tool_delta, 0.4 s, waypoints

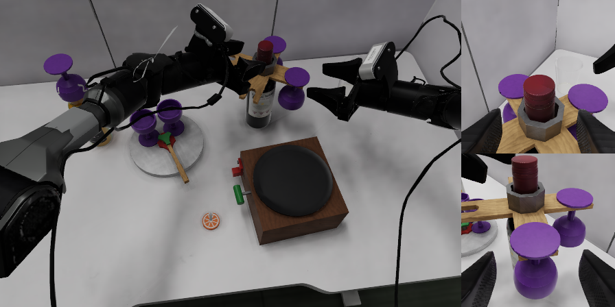R 173 501 459, -82 28 50, 52 0 86, 62. L 33 464 484, 74 36 57, 61 1 -80, 56. Camera 694, 0 86 51, 100 0 0

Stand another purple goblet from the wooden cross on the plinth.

R500500500500500500501 L508504498498502501499
